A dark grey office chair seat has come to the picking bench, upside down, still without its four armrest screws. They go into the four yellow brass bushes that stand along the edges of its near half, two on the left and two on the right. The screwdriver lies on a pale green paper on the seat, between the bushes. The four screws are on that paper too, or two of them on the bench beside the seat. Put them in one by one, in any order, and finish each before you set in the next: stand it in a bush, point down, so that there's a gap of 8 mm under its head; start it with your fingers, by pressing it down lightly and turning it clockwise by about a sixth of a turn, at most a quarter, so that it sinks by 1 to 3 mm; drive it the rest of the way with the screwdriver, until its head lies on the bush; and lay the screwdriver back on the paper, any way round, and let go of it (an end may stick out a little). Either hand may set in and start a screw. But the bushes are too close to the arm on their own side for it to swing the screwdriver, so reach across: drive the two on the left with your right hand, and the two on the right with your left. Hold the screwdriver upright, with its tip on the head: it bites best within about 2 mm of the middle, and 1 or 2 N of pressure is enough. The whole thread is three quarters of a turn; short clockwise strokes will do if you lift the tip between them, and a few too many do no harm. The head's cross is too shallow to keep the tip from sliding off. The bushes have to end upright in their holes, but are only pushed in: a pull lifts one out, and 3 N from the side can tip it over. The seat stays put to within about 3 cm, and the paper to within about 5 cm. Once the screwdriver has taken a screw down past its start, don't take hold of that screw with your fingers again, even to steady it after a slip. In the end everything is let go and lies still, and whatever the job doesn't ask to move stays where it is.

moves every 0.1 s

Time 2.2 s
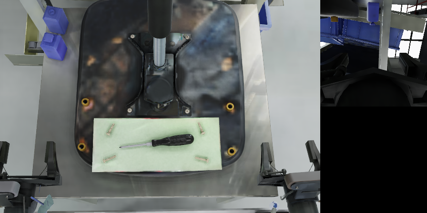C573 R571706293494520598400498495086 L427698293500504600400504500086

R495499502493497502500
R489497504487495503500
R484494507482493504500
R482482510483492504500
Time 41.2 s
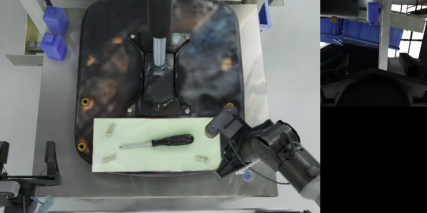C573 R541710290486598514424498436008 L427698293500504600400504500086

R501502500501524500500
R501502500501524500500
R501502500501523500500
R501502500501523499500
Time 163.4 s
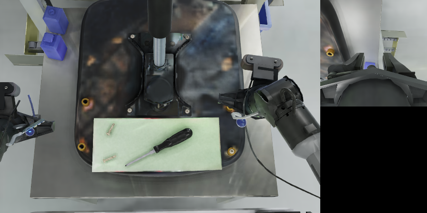C573 R551702314502596527401498516023 L427698307499589545400498500033

R538496488508496500500 L532500498495515500507
R537496489509496500500 L534500498495515500500
R536498489510496500500 L537500497495516500500
R534499490510497500500 L537500496495515500500
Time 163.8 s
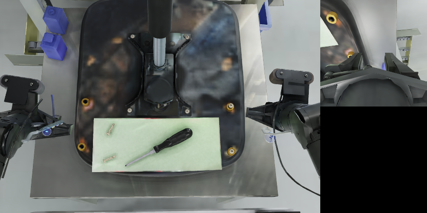C573 R565701308502594535401498513023 L438697307506591541402499517036

R531499492511497500500 L539500495495515500500
R529499493511498499500 L542500494494516500500
R523500496510498499500 L538500494495514500500
R518500498509499499500 L539499493495514500500
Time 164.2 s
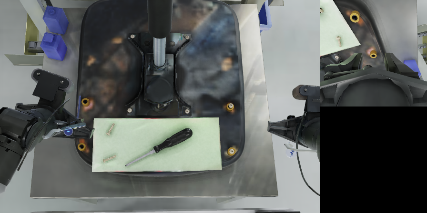C573 R575701303504590542401499511023 L451697307512593536406499534036

R515500500508500499500 L541499492495514500500
R514499501508500499500 L540499491495514500500
R508499504506500500500 L541499490495514500500
R503499508505499500500 L542499489496514500500
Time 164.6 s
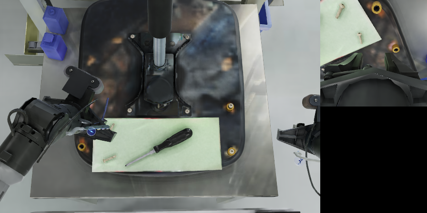C573 R580701300506589546401500511023 L464697307518594530413501549036

R499499510504500501500 L542499489496514500500
R499499510504500502500 L542499488496514501500
R498499510503500502500 L542498487497514501500
R498499510503500502500 L541498486497514501500
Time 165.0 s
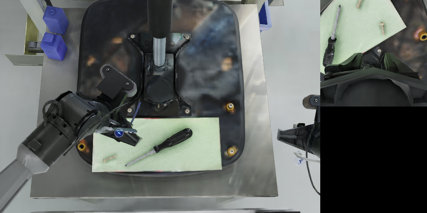C573 R580701301505588548401500511023 L479697306521595524421502562036

R499499509 L541498486498515501500
R499500506 L541498486498515501500
R500501504 L539497485499515500500
R500501502 L539498485499515500500
